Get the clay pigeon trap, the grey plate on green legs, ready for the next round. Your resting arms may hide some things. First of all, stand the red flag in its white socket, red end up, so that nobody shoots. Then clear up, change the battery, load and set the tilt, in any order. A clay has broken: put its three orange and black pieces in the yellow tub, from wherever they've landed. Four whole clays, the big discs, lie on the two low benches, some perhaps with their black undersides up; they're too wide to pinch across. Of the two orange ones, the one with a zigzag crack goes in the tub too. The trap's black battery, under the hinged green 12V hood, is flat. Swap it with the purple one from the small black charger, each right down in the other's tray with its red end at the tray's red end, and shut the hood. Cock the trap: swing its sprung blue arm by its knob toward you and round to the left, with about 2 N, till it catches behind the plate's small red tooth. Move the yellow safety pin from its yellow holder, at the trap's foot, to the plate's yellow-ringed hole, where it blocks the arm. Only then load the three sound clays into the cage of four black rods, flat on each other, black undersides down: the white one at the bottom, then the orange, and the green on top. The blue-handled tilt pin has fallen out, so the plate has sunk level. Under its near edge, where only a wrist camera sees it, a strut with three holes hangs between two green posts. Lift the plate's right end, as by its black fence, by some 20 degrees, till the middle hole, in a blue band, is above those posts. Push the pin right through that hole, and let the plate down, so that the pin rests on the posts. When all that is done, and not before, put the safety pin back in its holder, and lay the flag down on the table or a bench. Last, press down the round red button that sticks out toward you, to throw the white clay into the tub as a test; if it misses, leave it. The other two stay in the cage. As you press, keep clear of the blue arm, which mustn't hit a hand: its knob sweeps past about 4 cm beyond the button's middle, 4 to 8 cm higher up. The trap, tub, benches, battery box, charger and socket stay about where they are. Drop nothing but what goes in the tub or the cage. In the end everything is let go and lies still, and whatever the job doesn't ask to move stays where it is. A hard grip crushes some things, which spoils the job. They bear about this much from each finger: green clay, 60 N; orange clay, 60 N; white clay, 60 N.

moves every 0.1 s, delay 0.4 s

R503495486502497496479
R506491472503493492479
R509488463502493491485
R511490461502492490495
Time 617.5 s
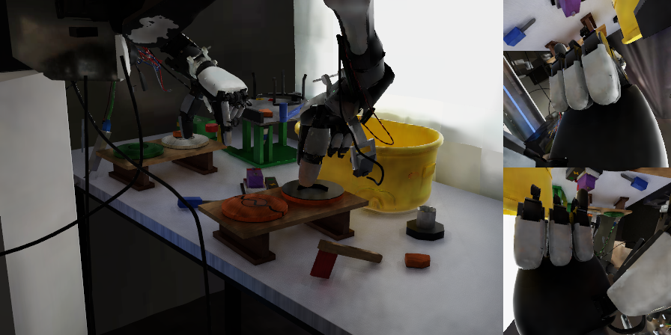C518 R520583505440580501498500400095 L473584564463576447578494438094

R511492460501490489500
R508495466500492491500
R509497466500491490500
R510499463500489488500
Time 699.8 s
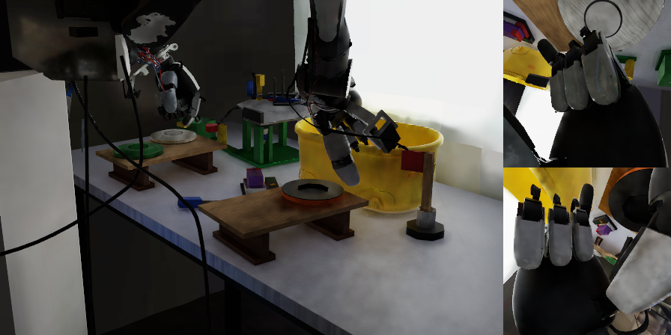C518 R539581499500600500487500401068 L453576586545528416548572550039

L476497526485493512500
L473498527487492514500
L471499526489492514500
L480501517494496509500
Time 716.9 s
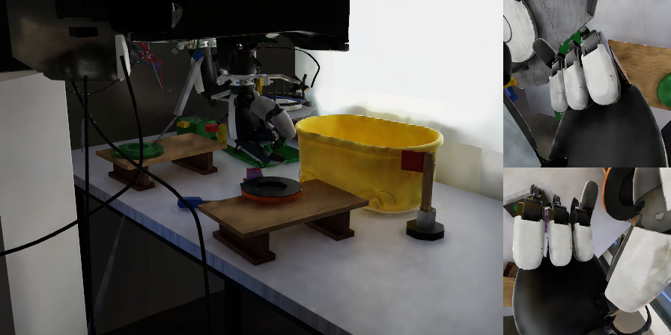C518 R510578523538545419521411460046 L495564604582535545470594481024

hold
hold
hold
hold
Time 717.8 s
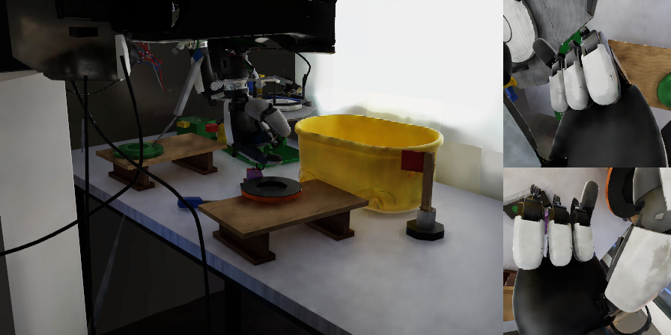C518 R508578526540537416516407466046 L495564604582535545470594481024

R481517496497494499500
R481517491497494500500
R485515490497495499500
R487515490498495499500
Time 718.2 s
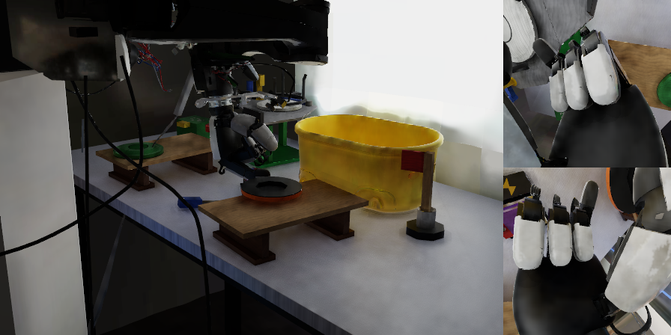C518 R502585523546532417515405472046 L495564604582535545470594481024

R494509489498497500500
R500504489
R505500490
R507500491
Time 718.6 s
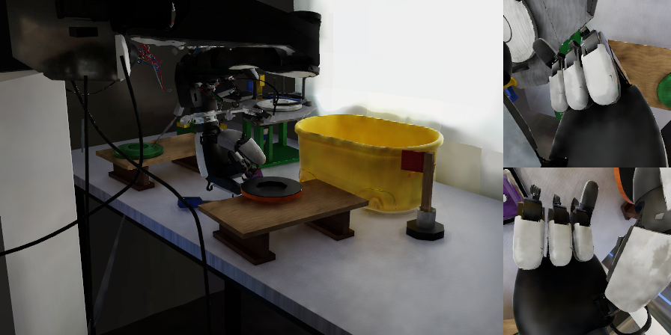C518 R496592520552528419515404476046 L495564604582535545470594481024

R507500492
R506500492
R505500492
R504500493
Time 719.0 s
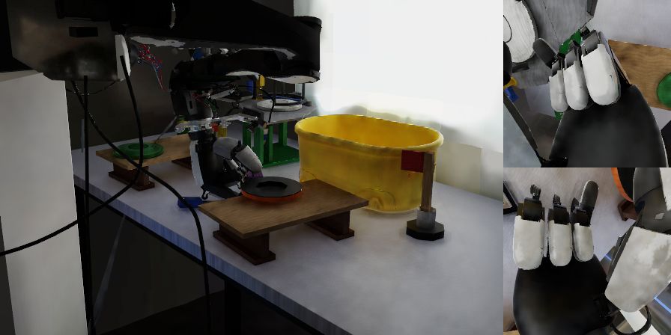C518 R495593516553527420516404478046 L495564604582535545470594481024

R503500496
R501500498
hold
hold
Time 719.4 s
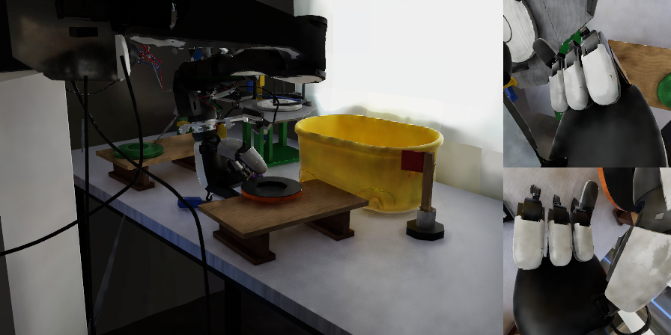C518 R497593514553527420516404478046 L495564604582535545470594481024

hold
R500500500501500500460
R500500500501500500460
R500500500500500500467
R500500499500500500486
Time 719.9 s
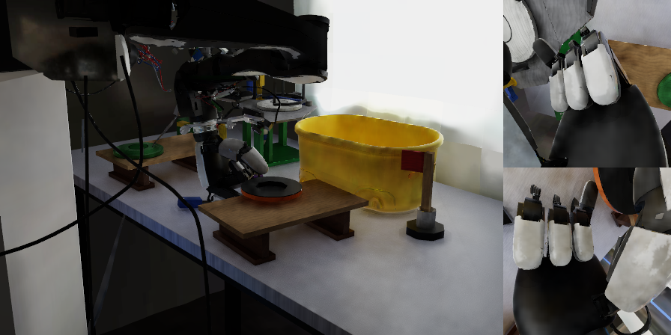C518 R498593513553527420516404478046 L495564604582535545470594481024

R500500500500500500493
R500500500500500500493
R500500500500500500493
hold
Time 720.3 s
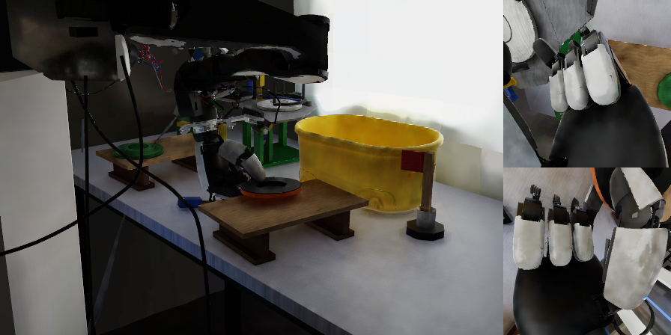C518 R498593513553528420516404477010 L495564604582535545470594481024

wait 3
R501483498502500501493 L497489490493499497522
R502466497504500501493 L495478480486497495522
R505464496510500503493 L493471475482496493518
R510472498517501505493 L492471475482497493511
R512478499519503507493 L492472477482497494507
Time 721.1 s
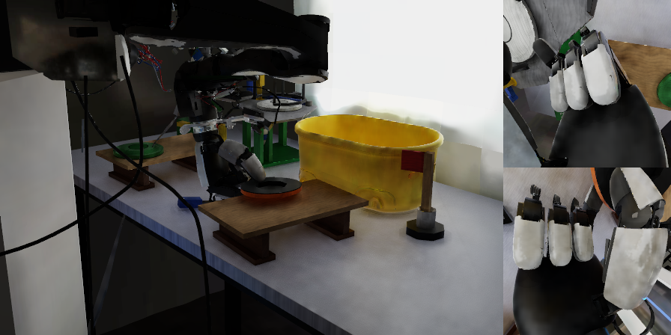C518 R498593513553528420516404477010 L495563604582535545471594480026

R513478503519504508493 L493473477481498494506
R513477509520505508493 L496473477481498494505
R513477512520505508493 L497474478481498494500
R512477514519505508493 L500475479481498495500
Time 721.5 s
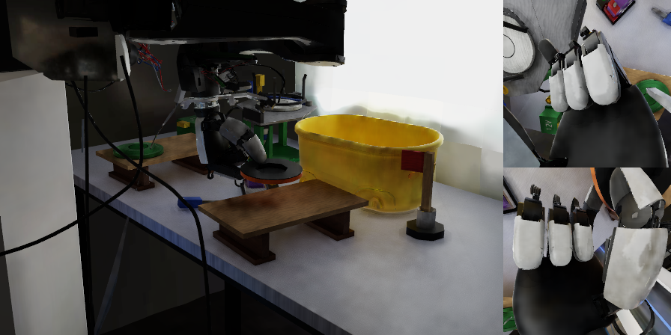C518 R498583512551542425522409464010 L493553594583538540480589458041

R512477515519506508493 L502476479481498495500
R511478516519506508493 L506478478481499495500
R510479517519506508493 L508479478481500496500
R510480517519506508493 L510482476481499497500
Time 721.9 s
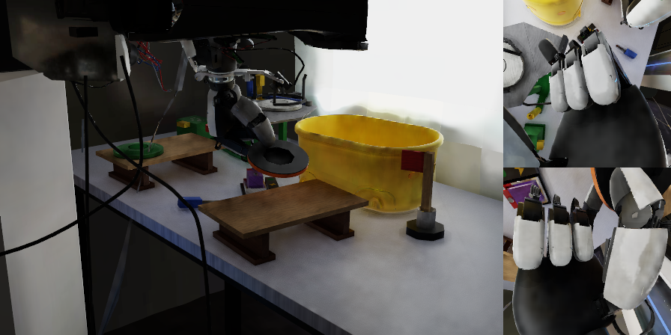C518 R502575516541565436529424441010 L492543585585541533488576437042

R509480518520506508493 L512485473481500497500
R509480518520506508493 L508492482489500498500
R509480519519506508493 L504498492496500499500
R509480519519506508493 L501500498
